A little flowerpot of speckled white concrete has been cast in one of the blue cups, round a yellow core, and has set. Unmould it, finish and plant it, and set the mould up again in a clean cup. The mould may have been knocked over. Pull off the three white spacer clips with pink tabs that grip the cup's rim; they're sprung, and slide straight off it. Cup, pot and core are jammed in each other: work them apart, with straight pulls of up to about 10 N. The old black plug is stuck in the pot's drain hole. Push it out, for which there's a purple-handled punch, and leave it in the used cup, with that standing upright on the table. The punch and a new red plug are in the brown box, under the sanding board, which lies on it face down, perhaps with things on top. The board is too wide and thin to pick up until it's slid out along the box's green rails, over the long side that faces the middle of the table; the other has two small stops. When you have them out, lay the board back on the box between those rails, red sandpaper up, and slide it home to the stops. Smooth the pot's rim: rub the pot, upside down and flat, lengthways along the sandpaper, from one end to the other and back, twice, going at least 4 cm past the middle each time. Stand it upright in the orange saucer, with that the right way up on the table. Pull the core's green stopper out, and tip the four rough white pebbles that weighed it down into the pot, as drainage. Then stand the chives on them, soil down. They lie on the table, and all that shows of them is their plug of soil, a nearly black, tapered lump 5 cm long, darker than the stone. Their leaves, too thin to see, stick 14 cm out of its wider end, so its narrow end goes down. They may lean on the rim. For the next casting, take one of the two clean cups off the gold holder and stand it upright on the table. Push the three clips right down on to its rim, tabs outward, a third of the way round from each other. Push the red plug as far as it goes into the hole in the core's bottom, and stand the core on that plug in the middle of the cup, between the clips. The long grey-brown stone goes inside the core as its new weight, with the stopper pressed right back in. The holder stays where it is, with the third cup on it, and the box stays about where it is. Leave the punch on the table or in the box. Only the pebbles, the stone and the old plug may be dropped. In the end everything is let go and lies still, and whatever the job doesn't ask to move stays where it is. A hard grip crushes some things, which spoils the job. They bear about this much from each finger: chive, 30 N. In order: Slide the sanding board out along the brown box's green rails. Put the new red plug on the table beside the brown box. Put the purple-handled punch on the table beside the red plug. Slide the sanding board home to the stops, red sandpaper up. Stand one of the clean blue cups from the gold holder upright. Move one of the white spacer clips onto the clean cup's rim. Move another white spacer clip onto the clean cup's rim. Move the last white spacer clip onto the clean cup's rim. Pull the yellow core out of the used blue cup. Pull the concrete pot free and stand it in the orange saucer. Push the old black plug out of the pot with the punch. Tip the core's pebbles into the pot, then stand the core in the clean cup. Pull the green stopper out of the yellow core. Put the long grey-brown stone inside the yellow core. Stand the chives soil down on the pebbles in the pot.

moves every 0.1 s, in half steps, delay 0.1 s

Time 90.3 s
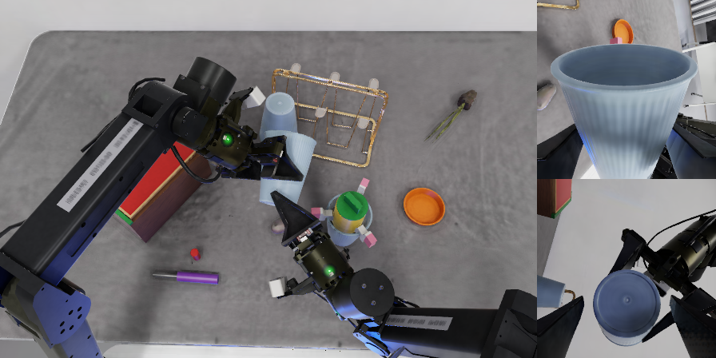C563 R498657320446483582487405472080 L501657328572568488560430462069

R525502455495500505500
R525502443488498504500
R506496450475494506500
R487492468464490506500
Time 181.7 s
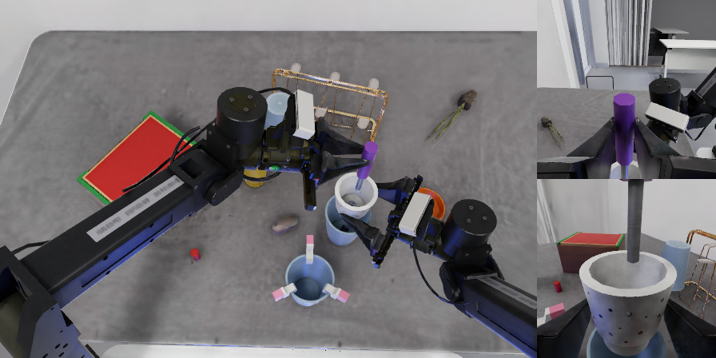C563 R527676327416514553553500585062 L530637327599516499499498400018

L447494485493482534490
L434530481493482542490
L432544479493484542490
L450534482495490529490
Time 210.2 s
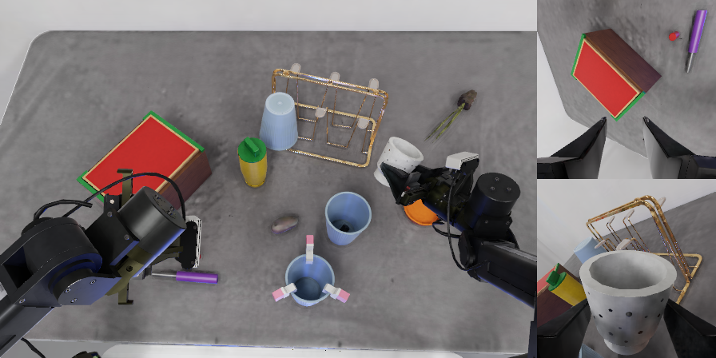C563 R553684347441525576574554539062 L446650309487582555490554417034

R532466487550480473490
R522466488543482479490
R520466487544482474490
R527472479550480469490
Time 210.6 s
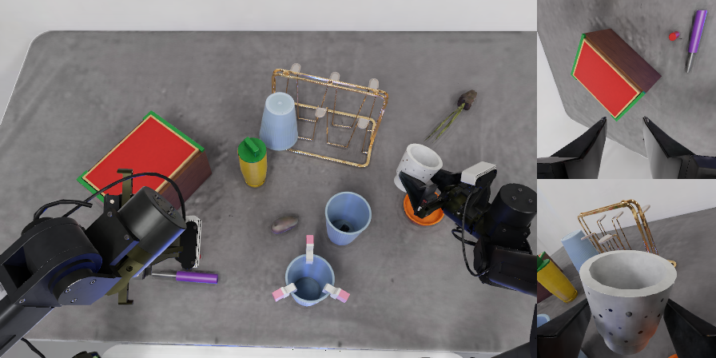C563 R560687346442523578578541547062 L446650309487582555490554417034

R518470485543484477490
R510468486541482477490
R507468483542480475490
R511476482540482475490
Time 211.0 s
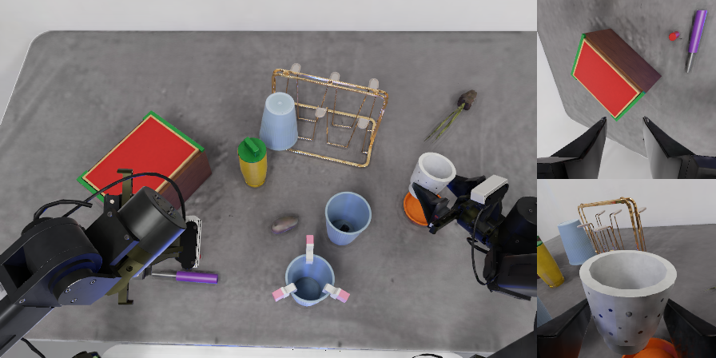C563 R569691342443521580582522553062 L446650309487582555490554417034

R500468488535484480490
R491470493530484485490
R487474494526484488490
R485476494525484490490
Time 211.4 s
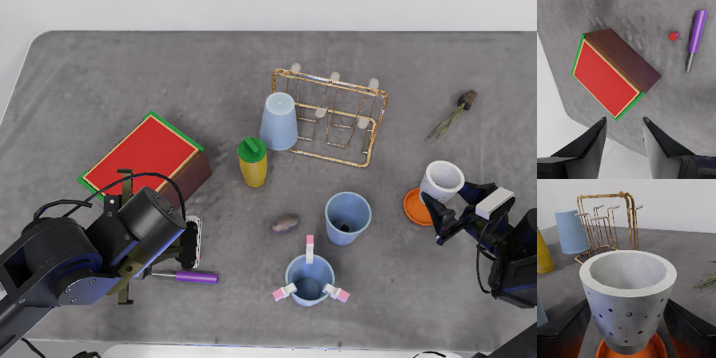C563 R572694340444520581583513554062 L446650309487582555490554417034

R485472496525484490490
R486470498525484490490
R486472498525484492490
R483472497525484492490
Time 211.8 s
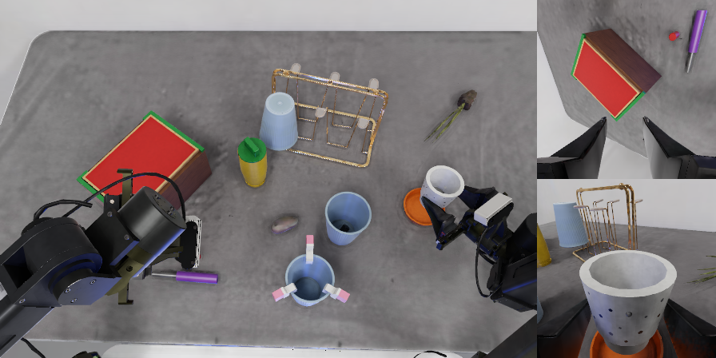C563 R573697339444519581583510555062 L446650309487582555490554417034

R483470497523484492490
R482464499523484492490
R482460501521484492490
R482458501521484492490
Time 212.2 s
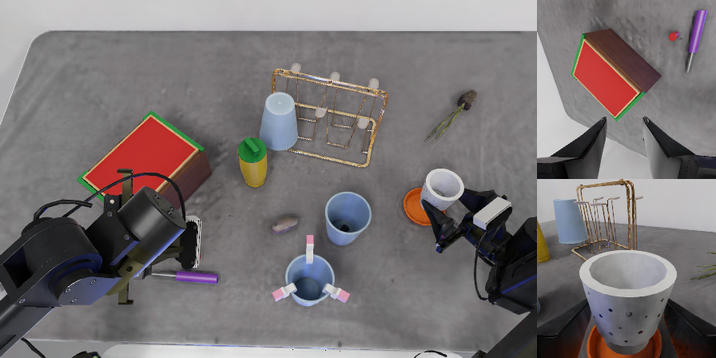C563 R573698339444519581583509555062 L446650309487582555490554417034

R480460499519484493490
R480460499519484495490
R480460501519484495490
R486468500515488495490
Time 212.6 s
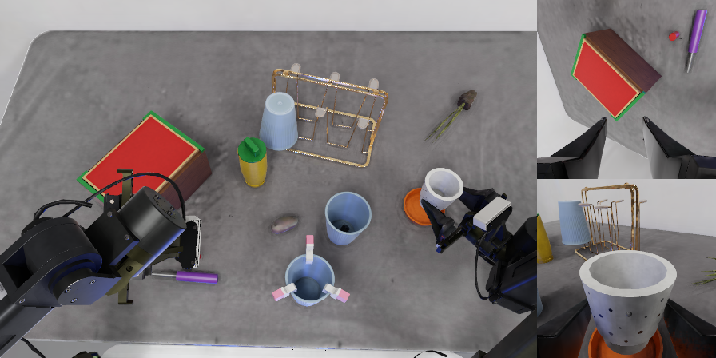C563 R572696339442517580581506558062 L446650309487582555490554417034

R492480499510494496490
R496490501506498499490
R498496500
hold
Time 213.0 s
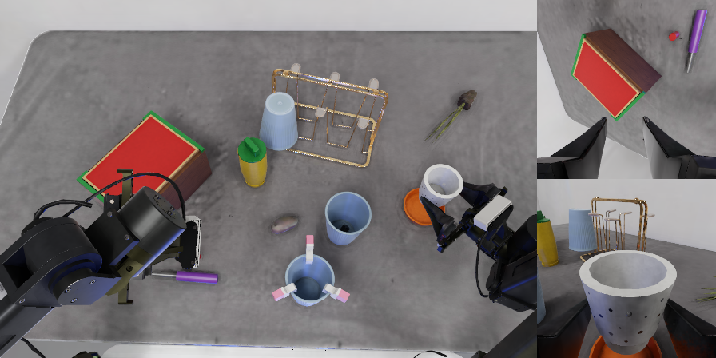C563 R571693339440513579579500561062 L446650309487582555490554417034

hold
hold
R498524498
R498540498
R498530498
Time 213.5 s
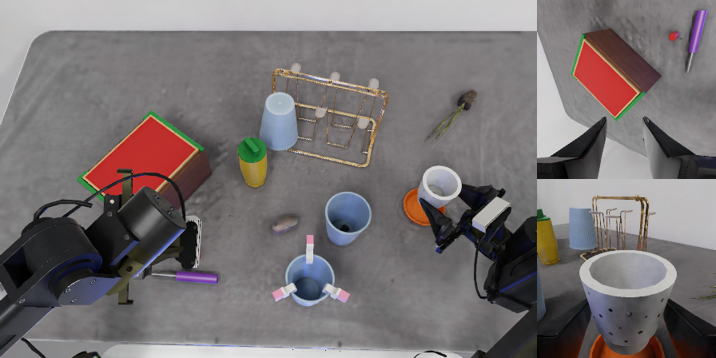C563 R571698339439513578579502561062 L446650309487582555490554417034

R500522502
R502524502
R502526502
R503518504
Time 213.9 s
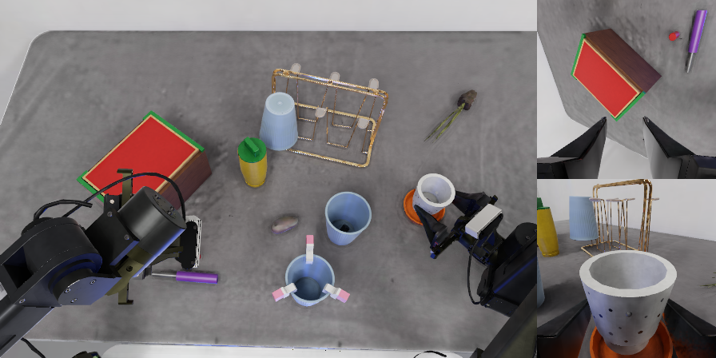C563 R570702338439513578579502562062 L446650309487582555490554417034

R503514504
R502508502
R502508502
R502512502
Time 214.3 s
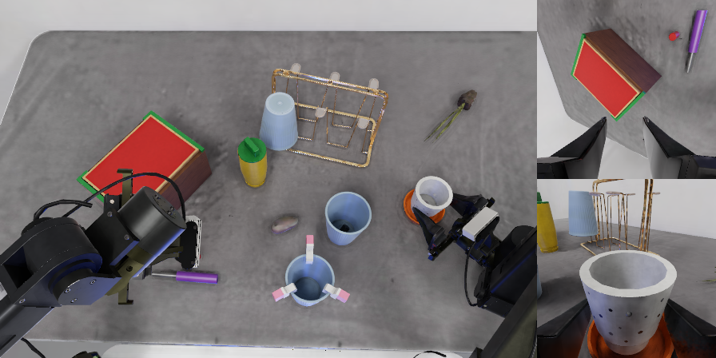C563 R570705339439513578579501562062 L446650309487582555490554417034

R502516502
R504514501
R504506501
R502502502
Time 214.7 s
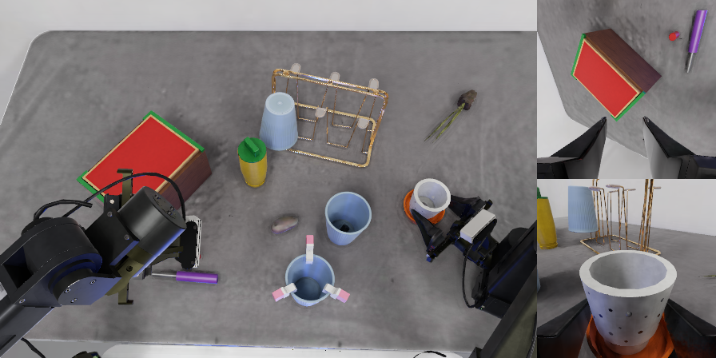C563 R570707339439513578579501562062 L446650309487582555490554417034

R502502502
R504502501
R502502502
hold
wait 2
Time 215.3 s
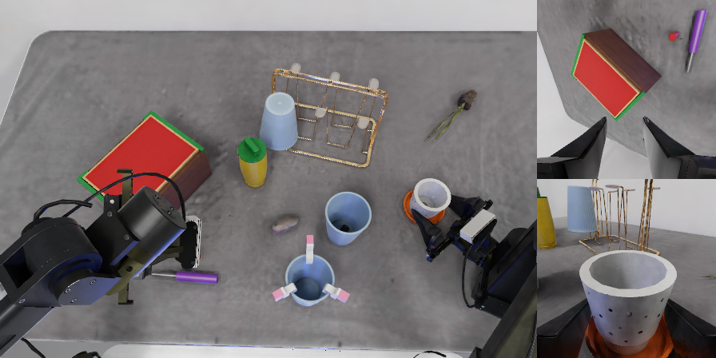C563 R570707339439513578579500561062 L446650309487582555490554417034

hold
hold
R502502500498500500519 L485482507500488490500
R502502500498500500519 L470462513501478480500
R500502500498500500515 L462452512501472471500
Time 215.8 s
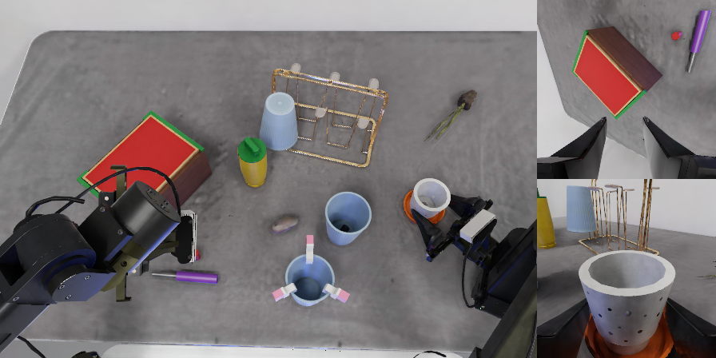C563 R571707339439513578579501561078 L443646311488582555499556417034

L461452510501474471500
R518494477 L465458510504476473500
R537492453 L469462509504478475500
R537492451 L477470506503484481500
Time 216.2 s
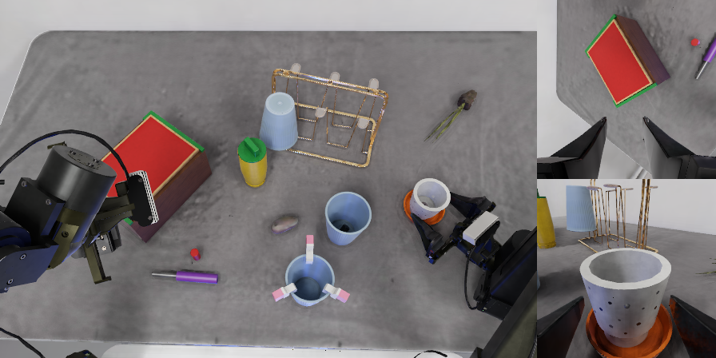C563 R575706335441513579580501560079 L435637313492582557524557421034

R531486454501496496500 L492486501500494490500
R531478452503496493500
R507462479503496483500 L504504499
R479450508504494475500
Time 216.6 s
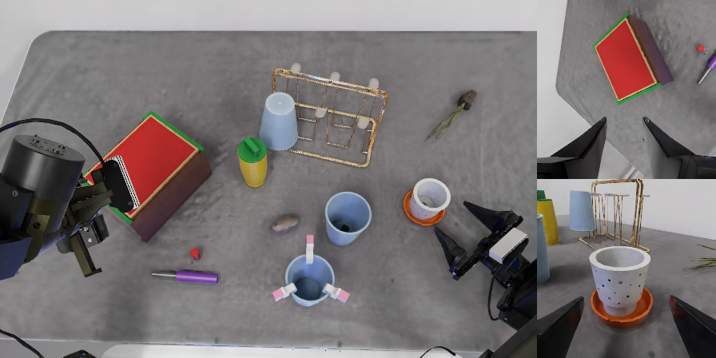C563 R581701328441515580580495560079 L433635313494582557529556423034

R476466514503496479500
R473472510501500480500
R463460512502498475500
R463460512504496477500
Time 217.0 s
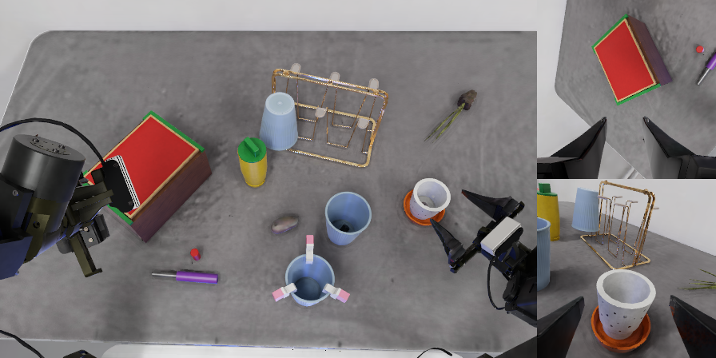C563 R575693331442521579577482561079 L433635313494582557529556423034

R462466504502498477500
R453460498504498473500
R453458496506496473500
R453464487504496473500
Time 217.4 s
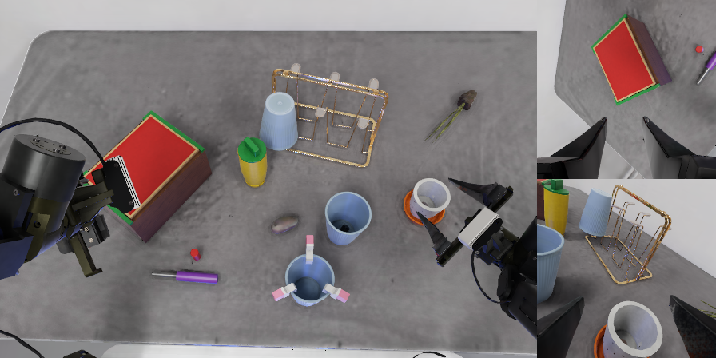C563 R565683331444528578570464562079 L434635313494582557529556422034

R450464480506496473500
R454466479506496475500
R457470473506494473500
R454468467505492469500
